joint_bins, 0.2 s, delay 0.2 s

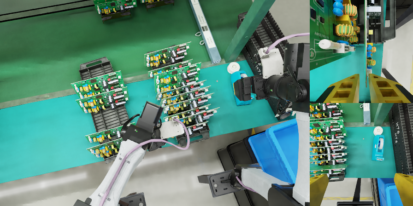R joints -14 76 98 -84 -6 -12, 268 -277 309, 48 0 -88, 0 -100 0, 94. L joints -36 84 55 -42 16 48, 225 11 93, 9 -40 -91, -99 -7 -7, 12. Camera 80 71 939, 30 -7 -95, -23 -97 0

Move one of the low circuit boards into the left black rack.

128 128 128 128 128 128 255 128 128 122 139 132 127 33
